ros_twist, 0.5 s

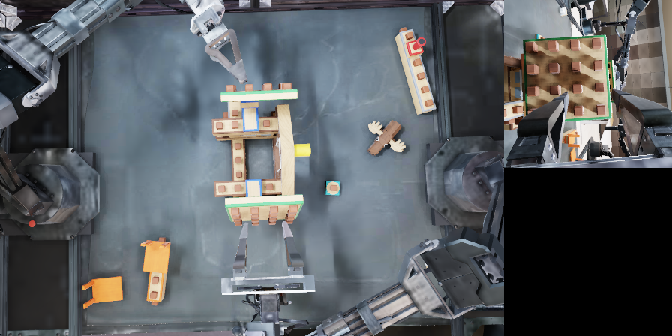R -71 -1 220, 97 1 -26, 1 -100 0, 57. L 191 33 235, -79 -57 -24, -28 -1 96, 57. Camera -8 15 856, 7 1 -100, -3 -100 -1

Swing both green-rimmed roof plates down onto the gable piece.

right_twist: {linear: {x: 0.029, y: 0.001, z: -0.008}, angular: {x: 0.00, y: 0.00, z: 0.00}}
right_gripper: {position: 0.058}
left_twist: {linear: {x: -0.018, y: -0.013, z: -0.007}, angular: {x: 0.01, y: 0.00, z: 0.00}}
left_gripper: {position: 0.058}
